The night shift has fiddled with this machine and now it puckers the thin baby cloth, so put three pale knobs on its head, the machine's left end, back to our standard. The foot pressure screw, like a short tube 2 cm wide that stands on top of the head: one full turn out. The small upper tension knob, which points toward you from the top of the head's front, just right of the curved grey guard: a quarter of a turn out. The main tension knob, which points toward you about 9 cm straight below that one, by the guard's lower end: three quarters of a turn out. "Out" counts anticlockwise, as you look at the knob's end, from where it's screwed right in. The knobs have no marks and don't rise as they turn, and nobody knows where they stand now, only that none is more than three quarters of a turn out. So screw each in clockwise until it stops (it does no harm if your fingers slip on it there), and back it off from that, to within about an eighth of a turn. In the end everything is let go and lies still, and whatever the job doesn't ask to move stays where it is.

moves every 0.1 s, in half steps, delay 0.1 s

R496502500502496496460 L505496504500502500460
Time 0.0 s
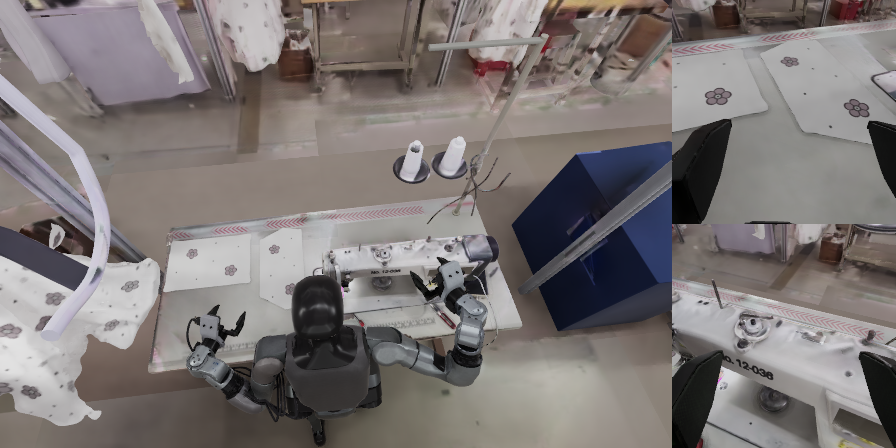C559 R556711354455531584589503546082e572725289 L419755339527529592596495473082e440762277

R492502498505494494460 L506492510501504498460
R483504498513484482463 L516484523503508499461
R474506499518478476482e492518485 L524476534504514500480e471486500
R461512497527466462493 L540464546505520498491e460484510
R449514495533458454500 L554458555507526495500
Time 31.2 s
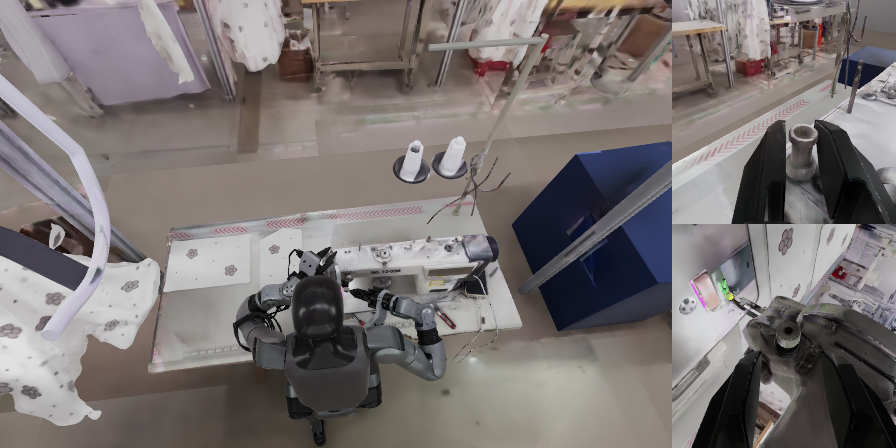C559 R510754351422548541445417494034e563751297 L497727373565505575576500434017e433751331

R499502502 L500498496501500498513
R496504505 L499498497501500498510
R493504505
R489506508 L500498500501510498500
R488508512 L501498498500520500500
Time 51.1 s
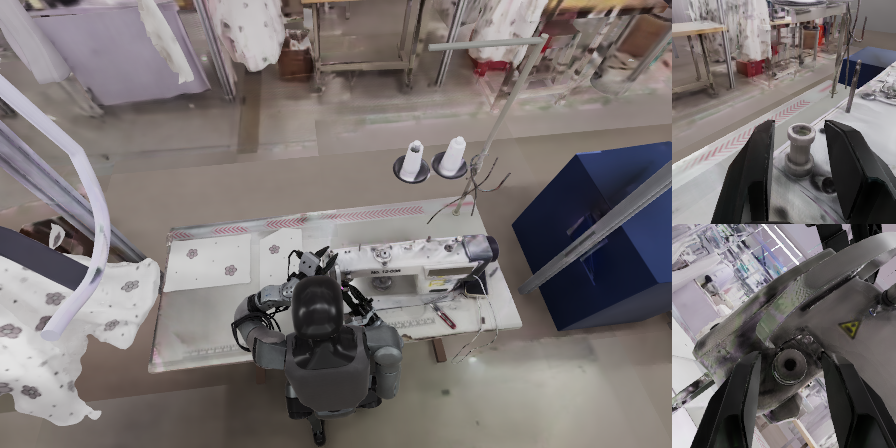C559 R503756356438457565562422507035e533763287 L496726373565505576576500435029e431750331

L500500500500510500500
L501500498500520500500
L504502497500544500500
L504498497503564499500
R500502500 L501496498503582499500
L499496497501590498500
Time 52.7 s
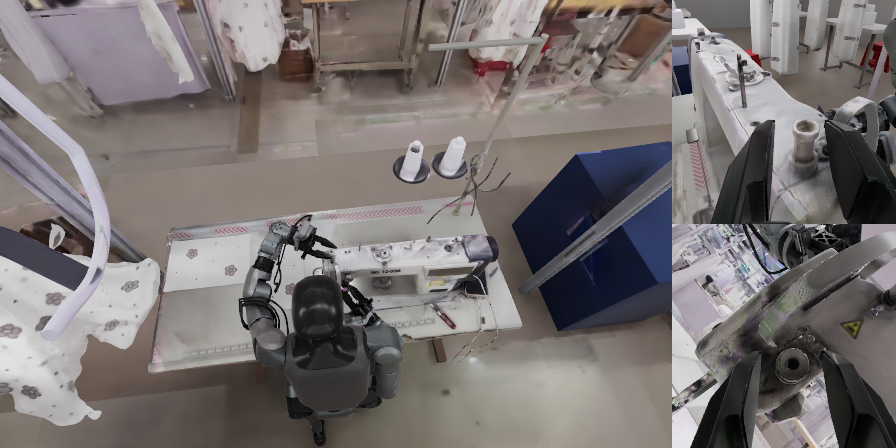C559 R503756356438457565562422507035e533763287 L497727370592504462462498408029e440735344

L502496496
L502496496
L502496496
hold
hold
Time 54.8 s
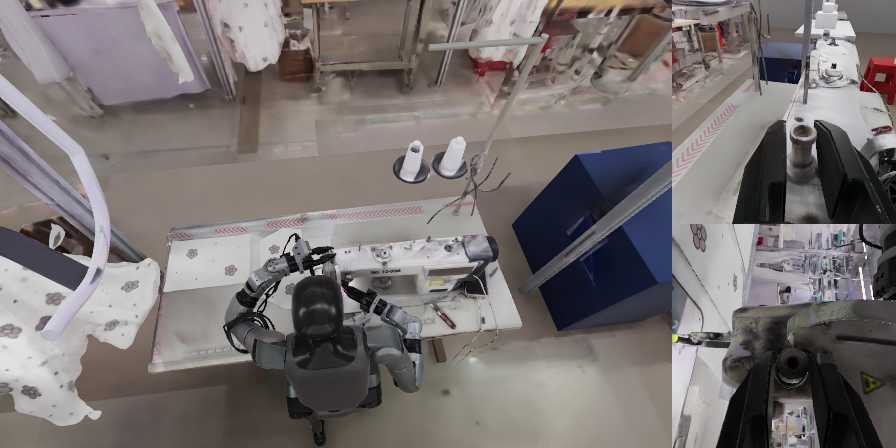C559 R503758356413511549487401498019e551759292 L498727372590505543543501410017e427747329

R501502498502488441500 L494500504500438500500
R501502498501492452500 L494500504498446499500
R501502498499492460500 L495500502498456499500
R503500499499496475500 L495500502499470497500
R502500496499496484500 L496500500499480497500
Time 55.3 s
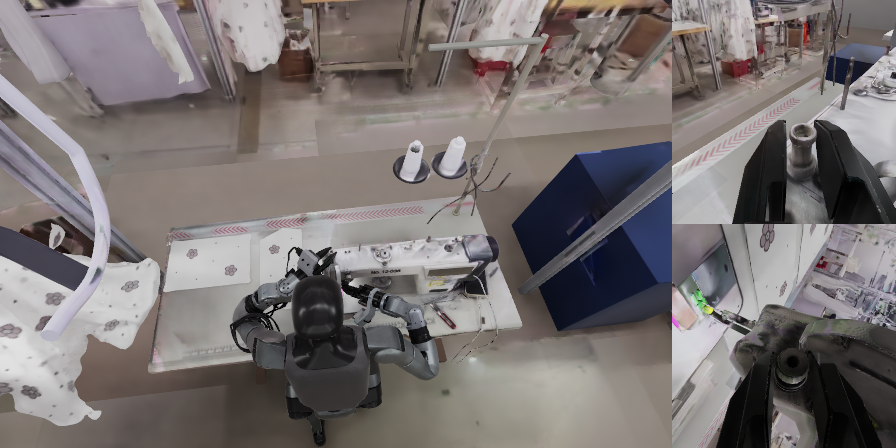C559 R503759356419541542453412495019e560754299 L497727373568505573573501432017e431750331

R501500498499500493500 L496500498499490497500
hold
hold
hold
hold
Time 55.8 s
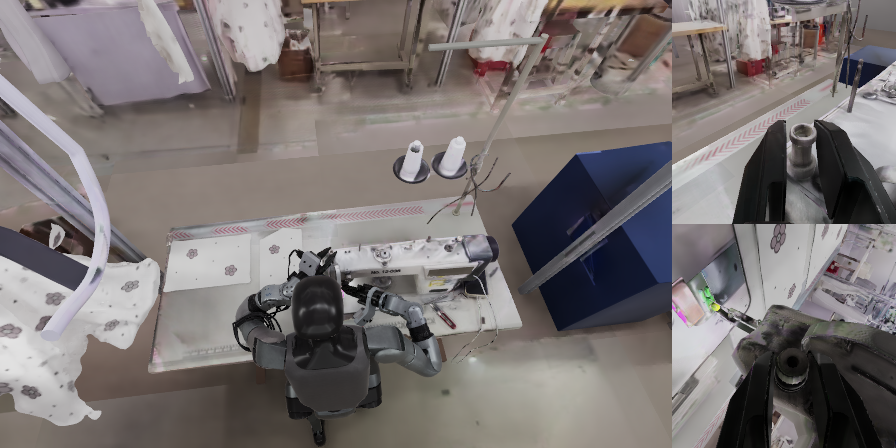C559 R503759356420543543450413495019e561753300 L497727373565505576576501435017e433750331

R501498498500500500517 L498500499501498498514
R501500498500500500517 L498500499501498498514
R504498502500500500512 L496502503498498499510
R504498506 L496504503
R504498506 L498504504
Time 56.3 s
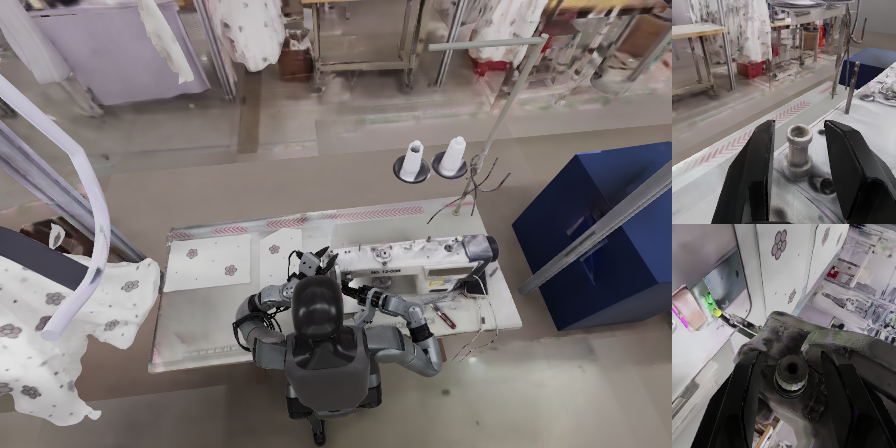C559 R503759354420544540450414494035e562753300 L497726373565504576576501435029e433750331

R502498505 L498504504
R503498504
hold
hold
R500500500500502509500 L495500496500502500500
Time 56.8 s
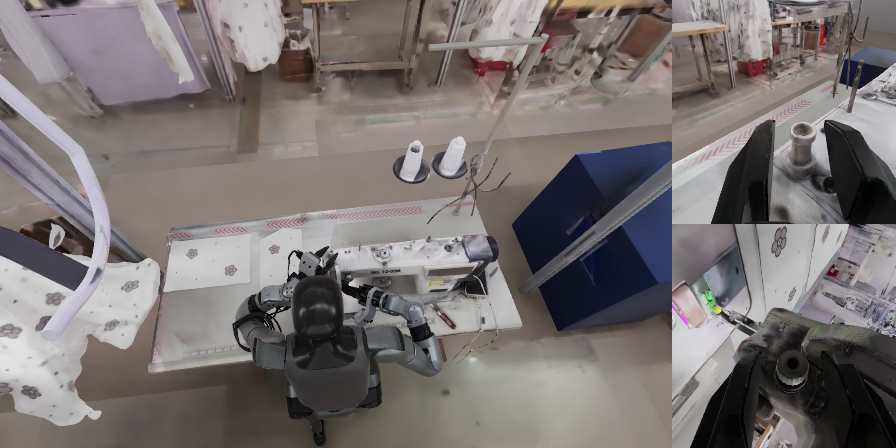C559 R503759355420544541450414495035e561753299 L496727373565505576576500435029e431750330

R498498499500504518500 L491498491500506500500
R500500500498510541500 L477496478500512500500
R502502501498514559500 L469492467501518498500
R502502501495516575500 L457488464503522499500
R501502498494516581500 L452480466504526497500
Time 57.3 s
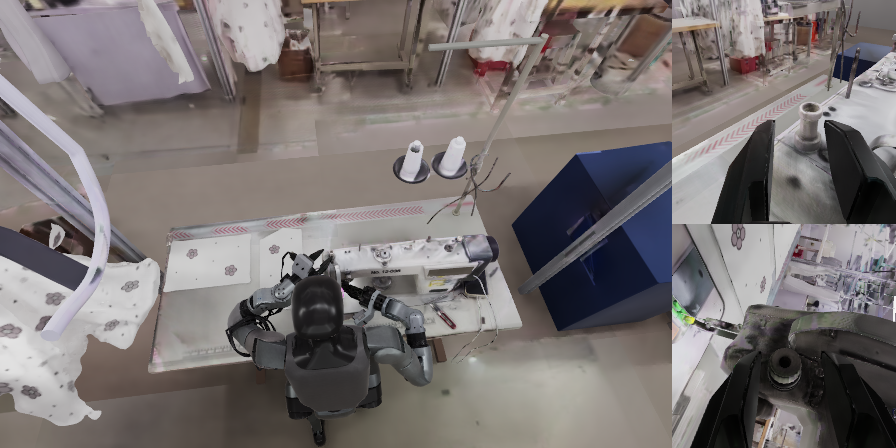C559 R503757356414513549484401499035e552758293 L491727369570506571571500430029e426750324

R500502496490516586500 L445478471504526497500
R498504495487518587500 L441476476504526497500
R496504494485514582500 L442476483503524499500
R493504492483512576500 L443478488504522500500
R491504491487504556500 L456484494503516499500
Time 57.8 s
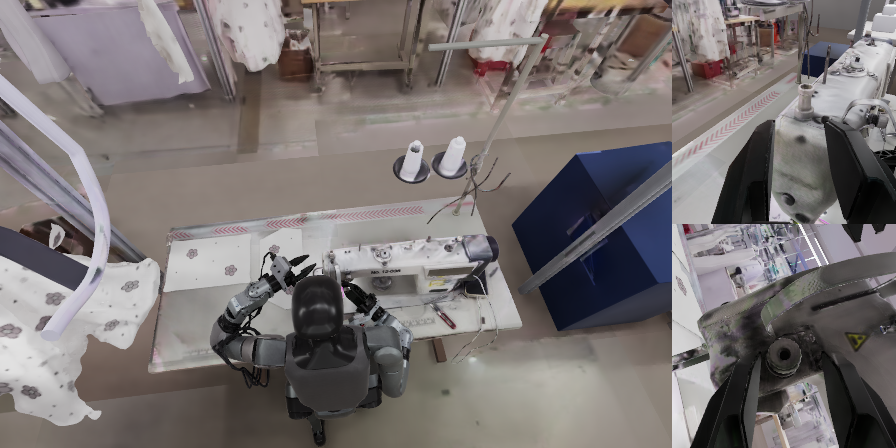C559 R505756357431465563547412503035e537763288 L480724364583505555555500417029e418747313

R491502491492500530500e492498494 L474492499502506501500e497498492
R488500492495498520500 L483496498501504503500
R489498495497498512500 L489500499
R489498495497498510500 L493500501
R492498494 L497504501
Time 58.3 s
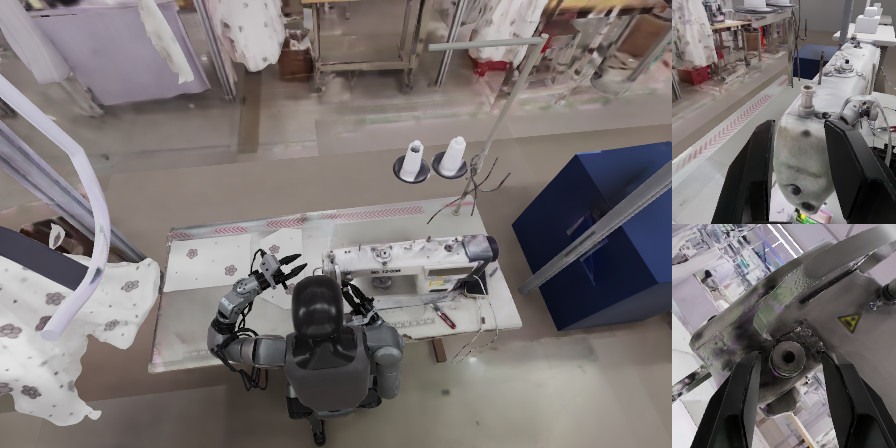C559 R504756357438458566561421506035e534763287 L476722364585504552552501415029e417747311

R492498494
R492498494
R490498493
R492498494
R495498497
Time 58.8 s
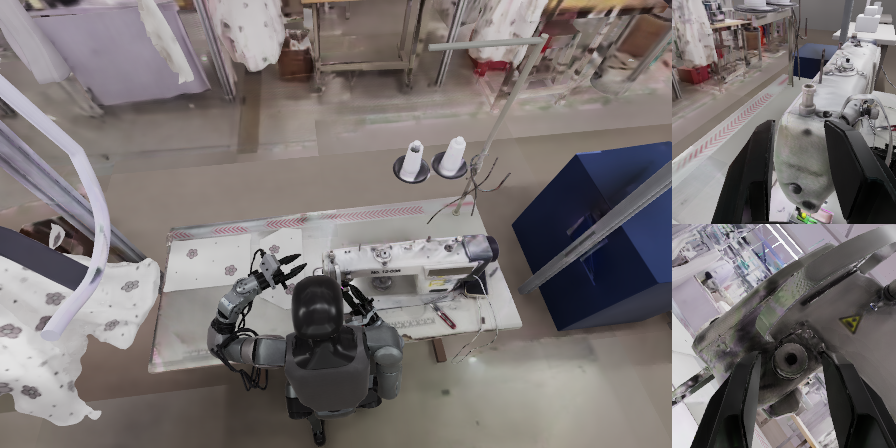C559 R504757357438457566562421507035e534763287 L476723364585504552552501415029e417747311

R496498498
hold
hold
hold
R500500500503498493477
R500500500504498487477
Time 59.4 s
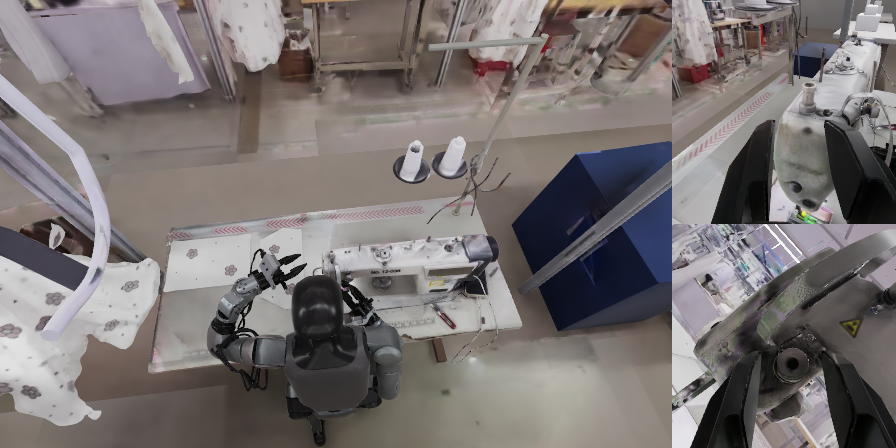C559 R503756356438457566562421507026e535763287 L475723364585505552552501415029e417747311

R498502499507494468487
R498502499511490454495
R496502498513486435495
R496504498515484427494
R498504499513484422504
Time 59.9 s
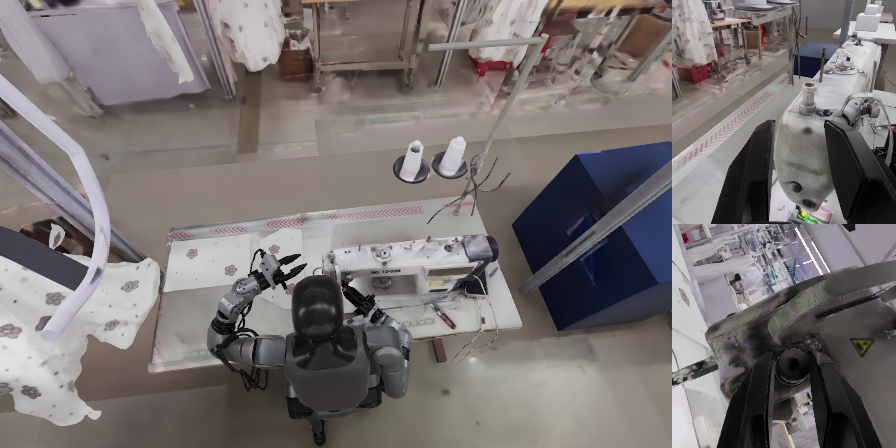C559 R503757356421478558530405504018e542761289 L475723364585505552552501415029e417747311

R499504497511482421500
R501504498510482420500
R501504498508482419500
R501504498504486427500
R503504499502488436500
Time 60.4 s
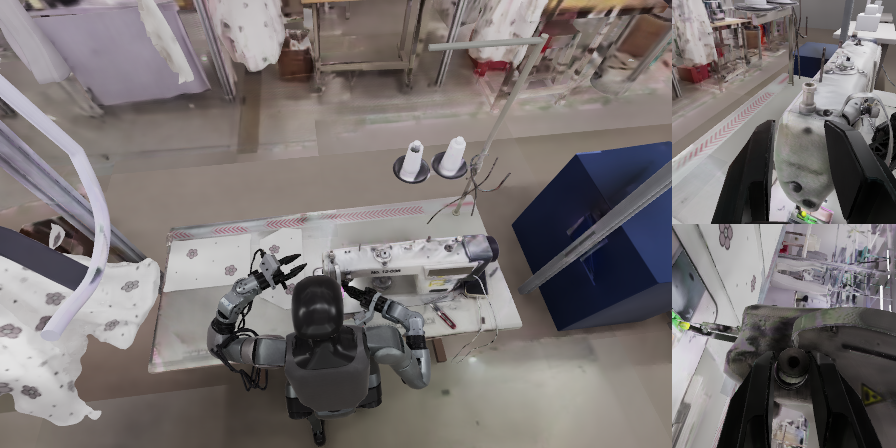C559 R503758356415525546470405496018e556756294 L475723364585505552552501415029e417747311

R504502500500494458500
R504502500500496471500
R503500499500498487500
R503500499499498493500
hold
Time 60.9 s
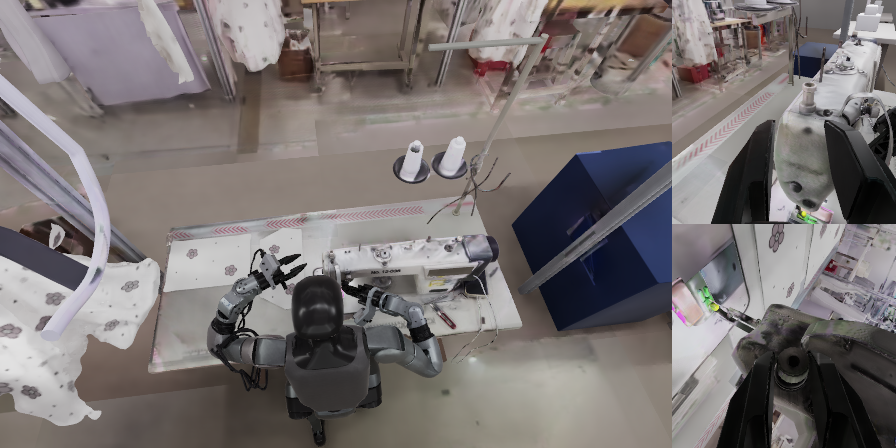C559 R503759356420542543451413495018e562752300 L475723364585505552552501415029e417747311

hold
hold
R502500501501500498517
R501500498501498498517
R504498506501502498512
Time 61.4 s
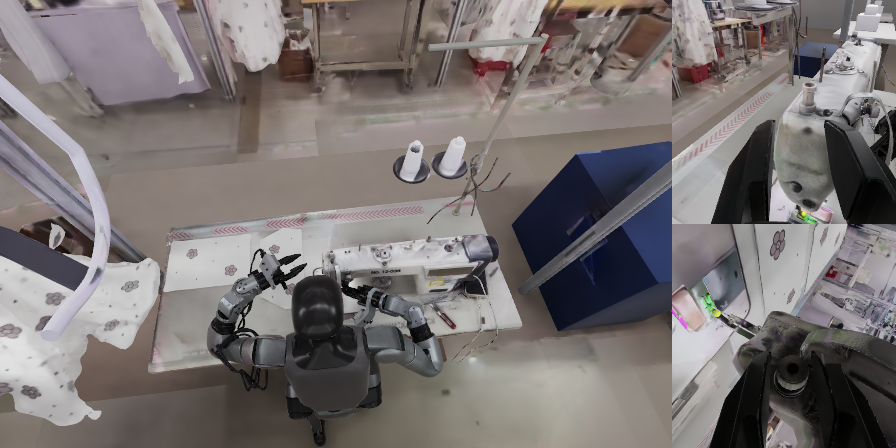C559 R502759354419543540451413494033e562752300 L475723364585505552552501415029e417747311

R505498509
R505498509
R504498506
R503498504
hold
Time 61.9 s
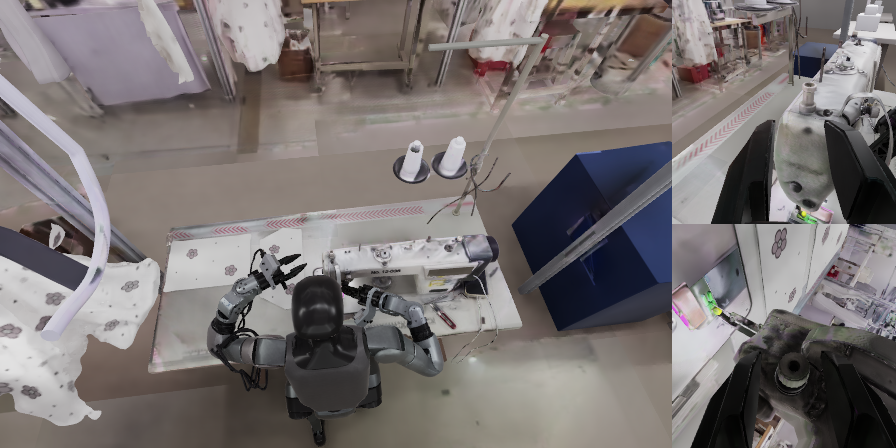C559 R503759355420544541450414495035e562752300 L475723364585505552552501415029e417747311

hold
R500500500499502511500
R500498500499504520500
R500500500500508542500
R500500500499512557500
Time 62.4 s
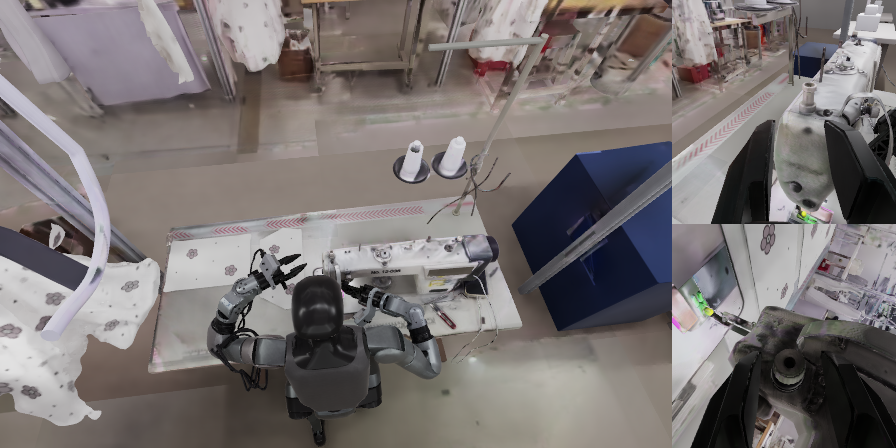C559 R503757355416533544462408496035e558755297 L475723364585505552552501415029e417747311

R500502500495516575500
R499502497494518581500
R499502497490518586500
R498502495487516587500
R496502494485512582500
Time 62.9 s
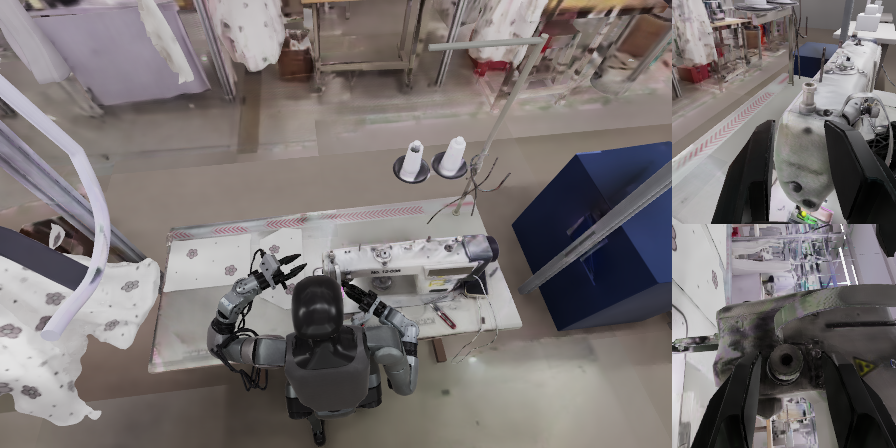C559 R504756357421481558524403502035e543761289 L475723364585505552552501415029e417747311

R494504490484510579500
R492504489486506557500
R491504491490502540500
R490500493495498520500
R490498493497496510500
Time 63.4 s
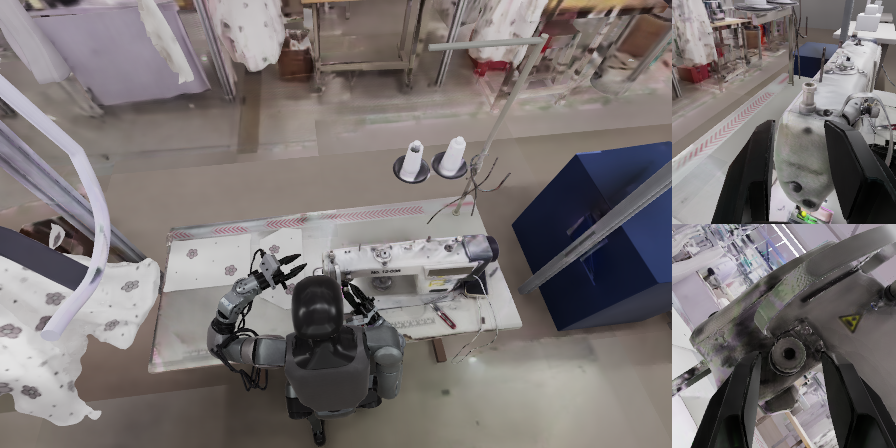C559 R505757357439458567560420505035e534763287 L475723364585505552552501415029e417747311

R488496492500496504500
R488496492500496504500
R490496493
R490496493
R492496494
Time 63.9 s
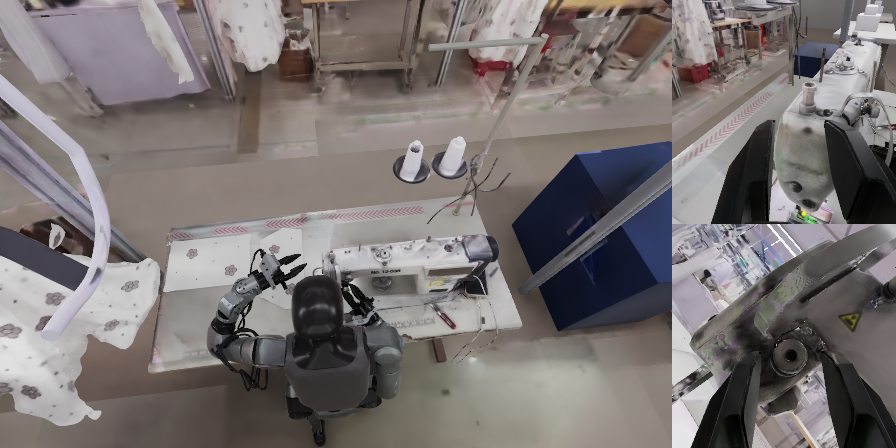C559 R504756357439457566561421506035e533763287 L475723364585505552552501415029e417747311

R495498496
R497498496
hold
hold
hold
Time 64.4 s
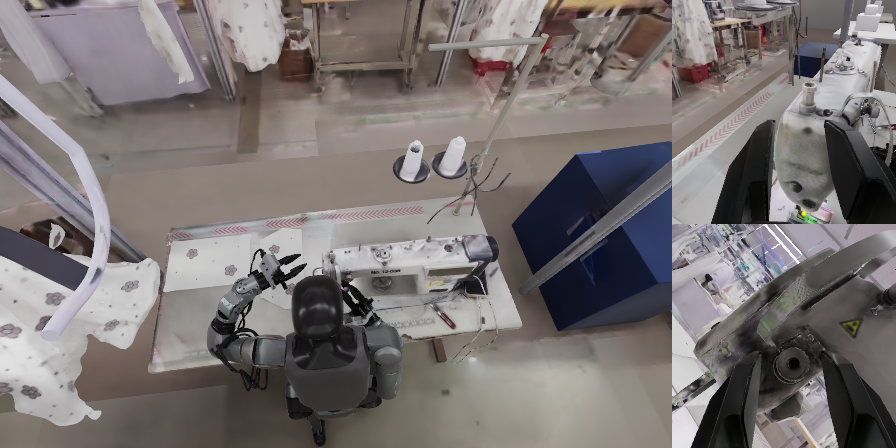C559 R503756356438457566562422507035e534763287 L475723364585505552552501415029e417747311

hold
R500500500502498492478
R500500500502496486478
R499502502507494468487
R500502500511492454494
R498504499512488437494
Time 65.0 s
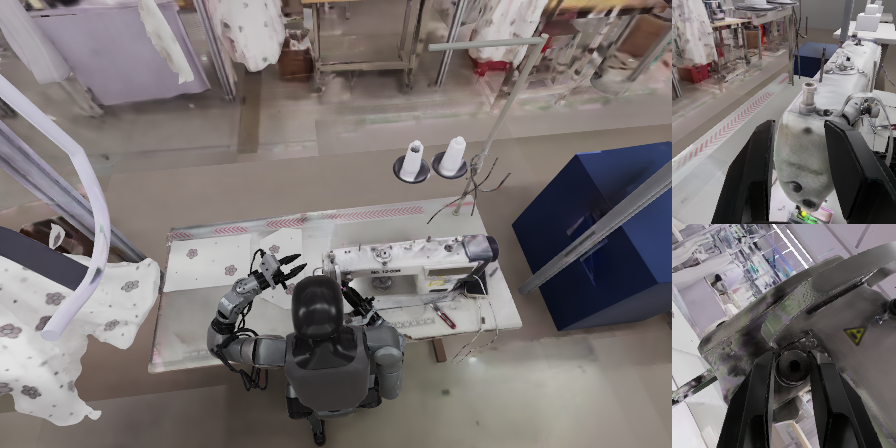C559 R503756356430465562549413506018e538762287 L475723364585505552552501415029e417747311

R498504499515484427495
R500504500514482420504
R500504500512482419500
R502504501510484420500
R503504499507484421500
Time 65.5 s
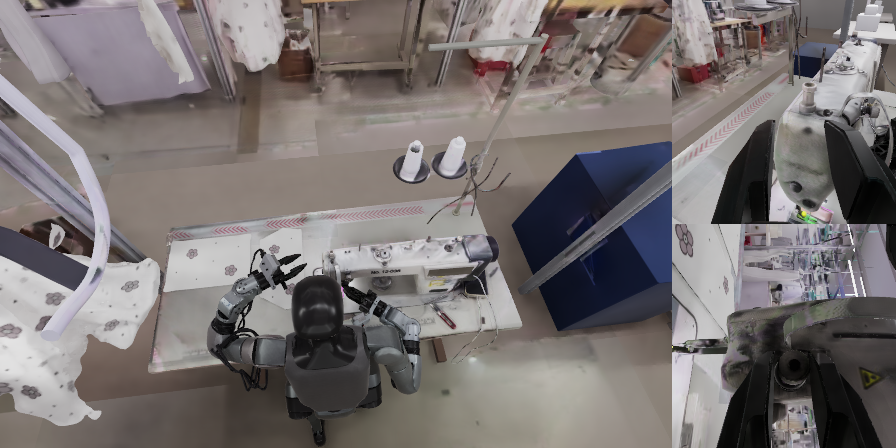C559 R502758356413506549493400500018e550759292 L475723364585505552552501415029e417747311

R504504500505486429500
R504502500502490436500
R504502500501494456500
R504500500499496471500
R504500500499498488500
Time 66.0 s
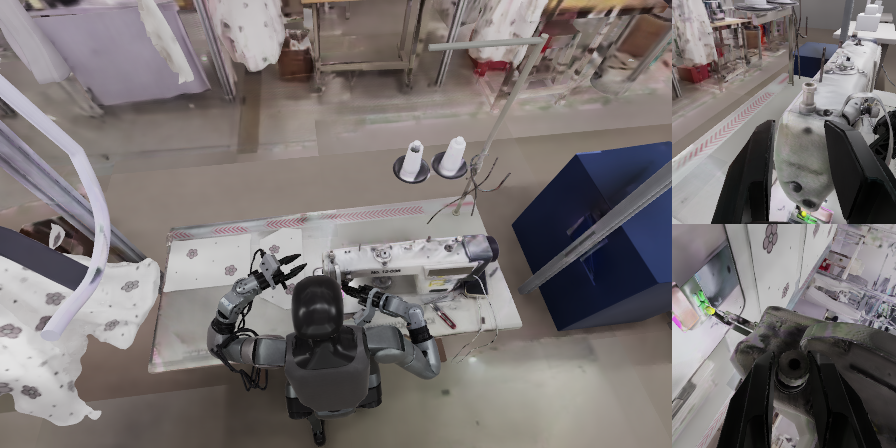C559 R503759355419541542452412495018e561753299 L475723364585505552552501415029e417747311

R504498502499500493500
R504498502
hold
hold
hold
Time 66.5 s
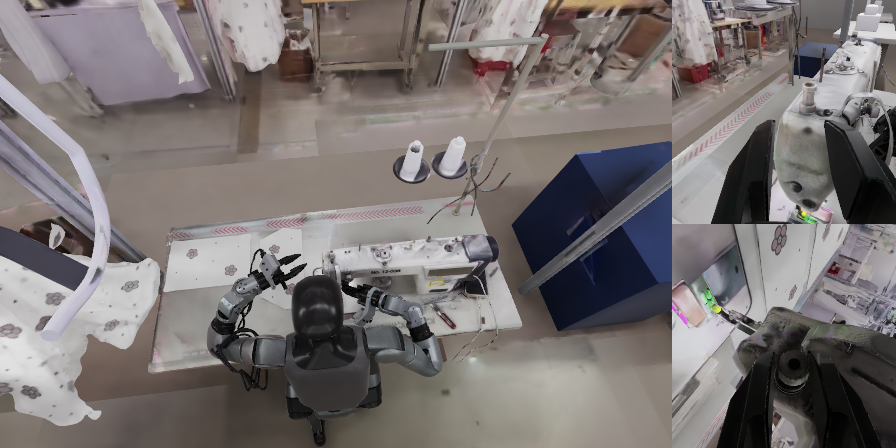C559 R503759355421544542450414495018e562752300 L475723364585505552552501415029e417747311

hold
hold
hold
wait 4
R504498502500500500517
R504498502500500500517
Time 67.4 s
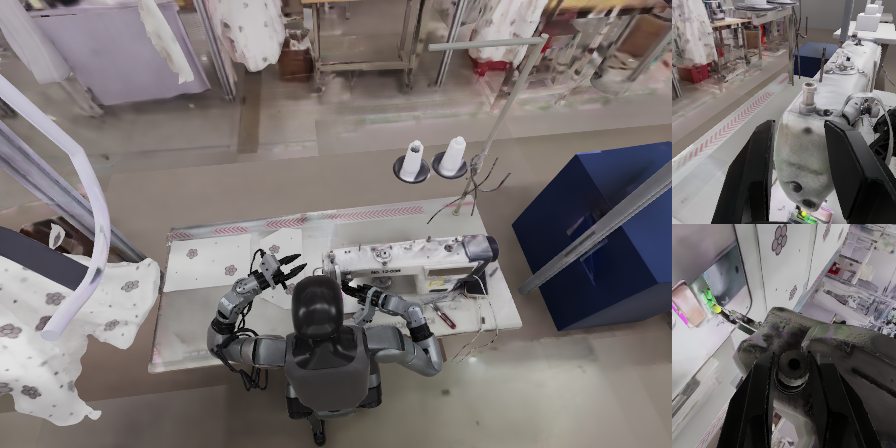C559 R502759354420544540450414495023e562752300 L475723364585505552552501415029e417747311

R505498504502502501512
R505498507
R504500506
R503502504
hold
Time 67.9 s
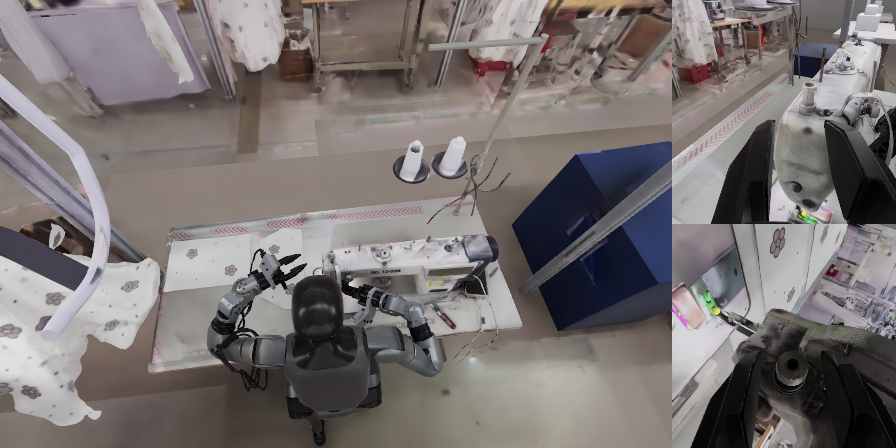C559 R503759355420544541450413495035e562752300 L475723364585505552552501415029e417747311

hold
hold
R500500500500502509500
R499498502500504518500
R499498502498508541500
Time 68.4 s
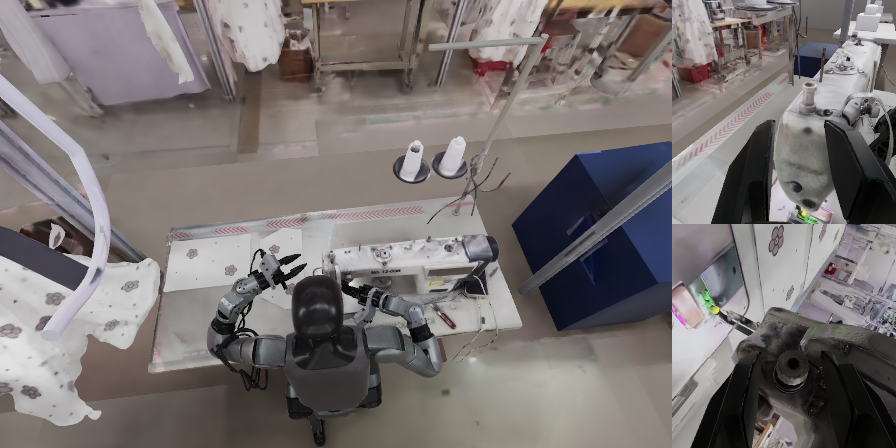C559 R503758355418539543455411495035e559754298 L475723364585505552552501415029e417747311

R499496502497512561500
R500498500496516578500
R501498498495518584500
R499500497490518586500
R499500497487516587500
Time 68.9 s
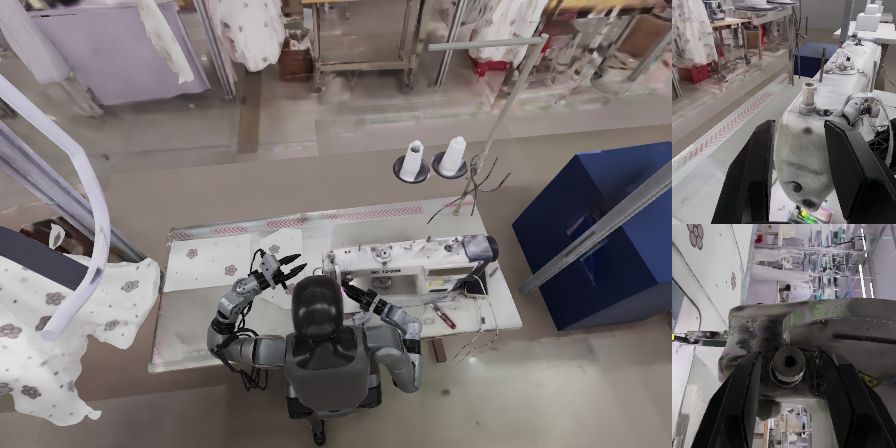C559 R503757357417492555511401501035e546761290 L475723364585505552552501415029e417747311

R498498495486514584500
R495498493483512581500
R493500492487506558500
R492500494493500532500e491500496 Le500500500
R492498494497498521500
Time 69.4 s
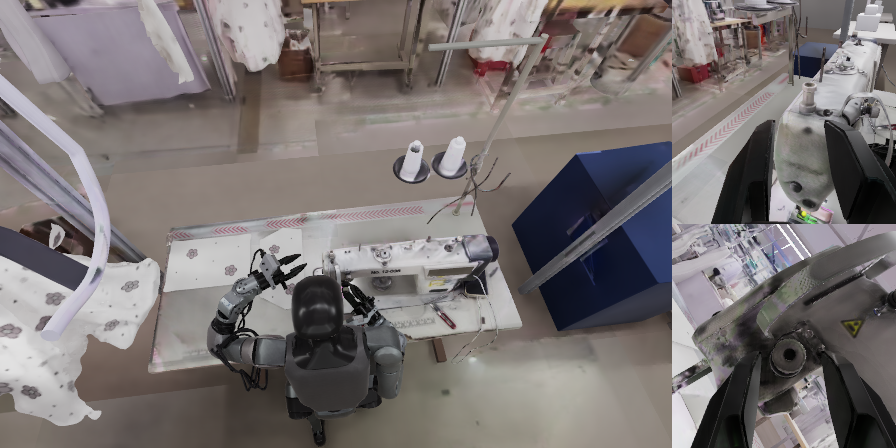C559 R504757357436460565557418505035e534763287 L475723364585505552552501415029e417747311

R491498496496498513500
R492496498497500510500
R493496497
R493494497
R493494497
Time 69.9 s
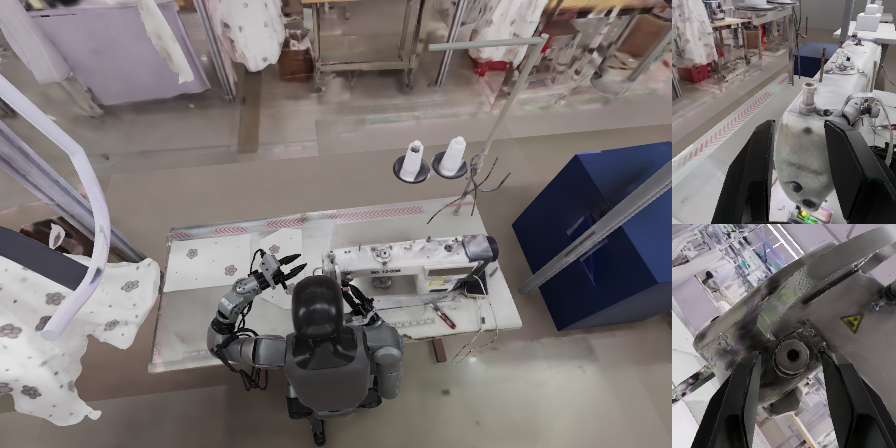C559 R504757357438458566561421506035e534763287 L475723364585505552552501415029e417747311

R493496497
R495496497
R496496498
R498496499
hold
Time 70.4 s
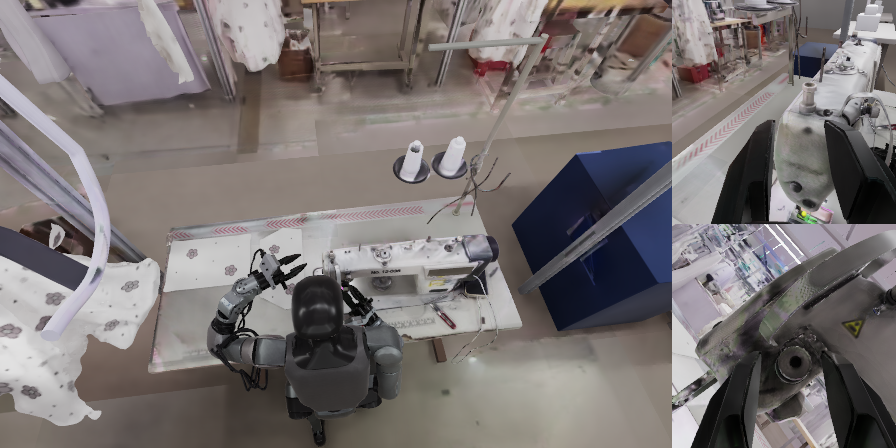C559 R503756356438457566561421507035e534763287 L475723364585505552552501415029e417747311

hold
hold
hold
R500500500501498494478
R500500500502498486478
R500500500508494469487
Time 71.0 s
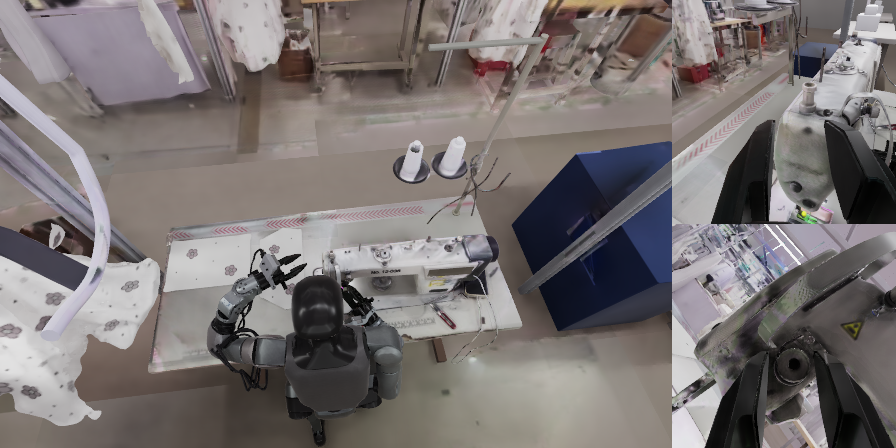C559 R503756356436458565559420507018e536763287 L475723364585505552552501415029e417747311

R498502499511492454495
R497504496513486435494
R499504497515484427494
R499504497514482420505
R499504497512482419500
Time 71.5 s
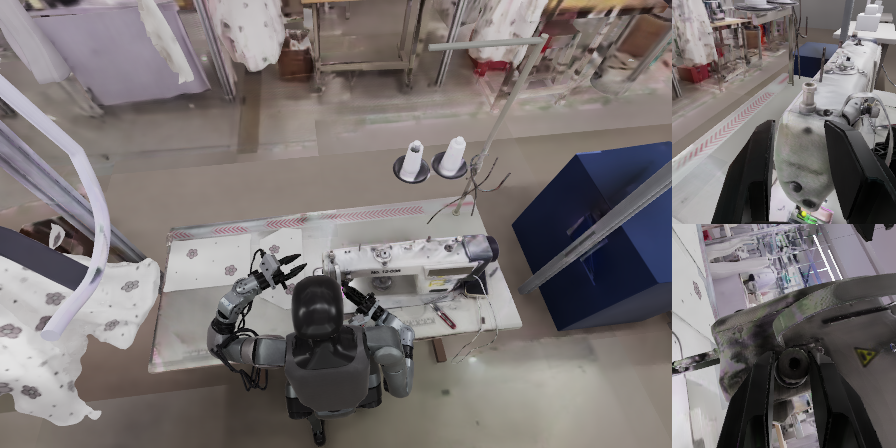C559 R503757356418486555518402503018e545760289 L475723364585505552552501415029e417747311

R501504498510482418500
R502504496508482419500
R504504497505484429500
R504504497504488437500
R504502497501492456500
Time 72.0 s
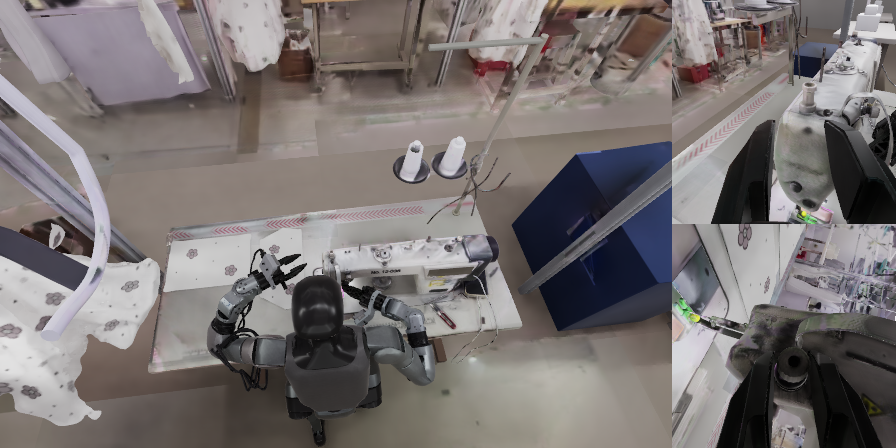C559 R503758356416532544462408496018e558755296 L475723364585505552552501415029e417747311

R503502499500494469500
R503500499499496484500
R503500499499498493500
hold
hold
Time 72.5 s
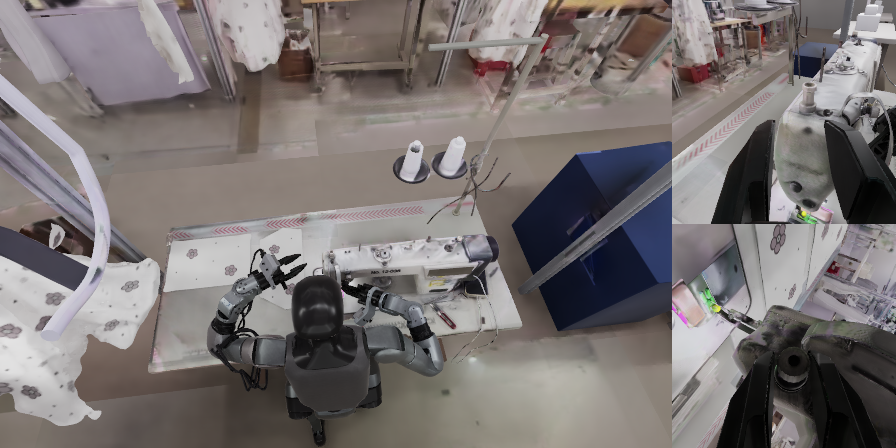C559 R503759356420543542451413496018e562752300 L475723364585505552552501415029e417747311

hold
R503500499503498499517
R503500499503498499517
R505498504503502499512
R506500510
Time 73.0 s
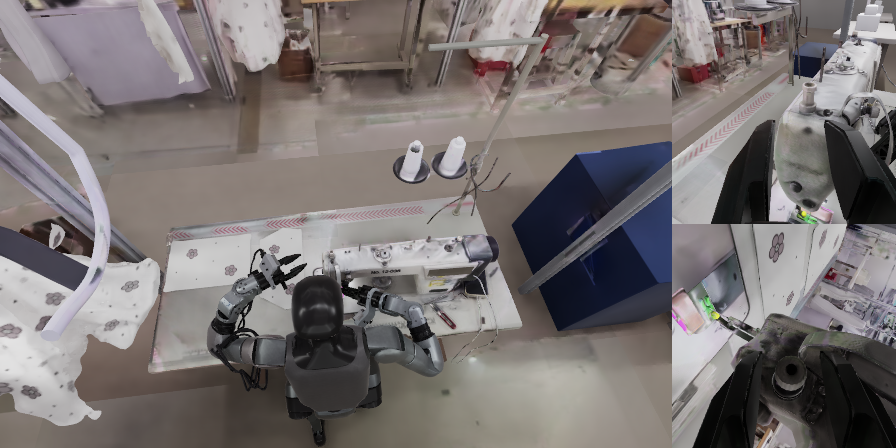C559 R502759354419543540451413494035e562752300 L475723364585505552552501415029e417747311

R505500507
R504500506
R503500504
hold
hold
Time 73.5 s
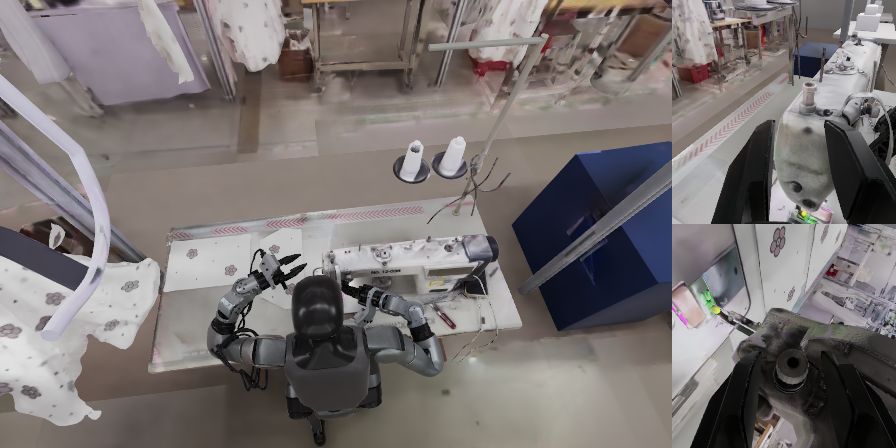C559 R503759355420543541450413495035e562752300 L475723364585505552552501415029e417747311

R504498495
R507496490
R520488481
R528480469
R543474474
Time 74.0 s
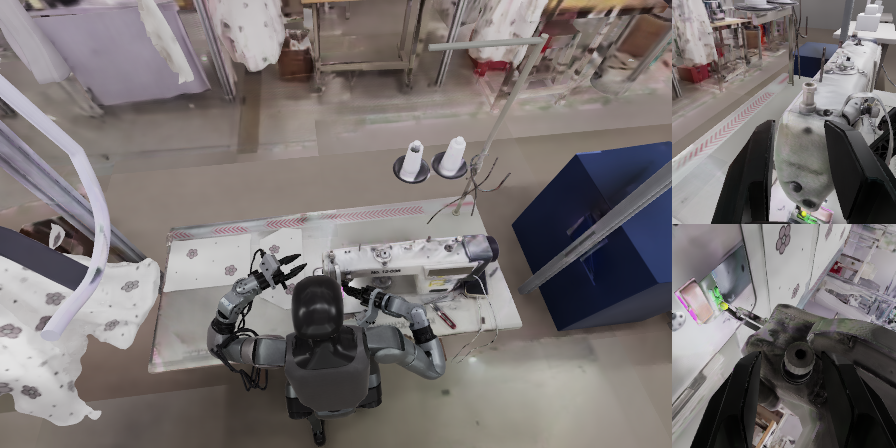C559 R507758353421545542449414496035e564749297 L475723364585505552552501415029e417747311

R552468480
R559466493
R560466500
R557468505
R554472508
